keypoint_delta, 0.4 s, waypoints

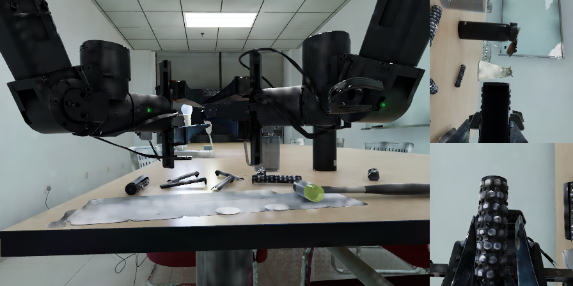R -5 -44 457, -89 0 46, -1 100 -1, 20. L -18 -40 492, 74 -1 67, -2 -100 1, 28. Camera 97, 0 2 100, 100 1 0

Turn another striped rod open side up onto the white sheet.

R500502500501479501501522500 L500499500501528500500472501
